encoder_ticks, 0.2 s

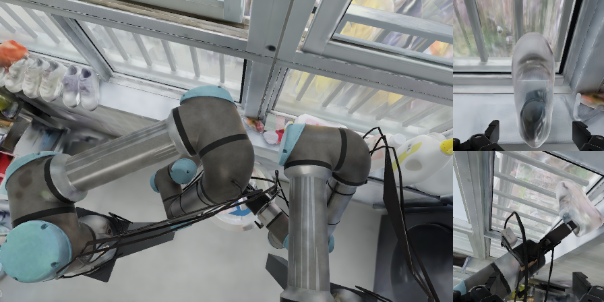R joints 99 7 121 -296 -41 -117, 320 37 220, 53 84 -14, 19 -27 -94, 88. L joints 36 -7 126 -244 -54 138, 492 170 112, 75 -2 -66, -2 -100 1, 88. Camera 155 3 1097, 26 7 -96, 27 -96 0
3169,2130,3420,-1322,1577,722,88,2458,1967,3486,-727,1439,3620,88

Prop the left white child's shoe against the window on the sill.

3169,2130,3420,-1322,1577,722,87,2452,1962,3494,-728,1443,3615,88
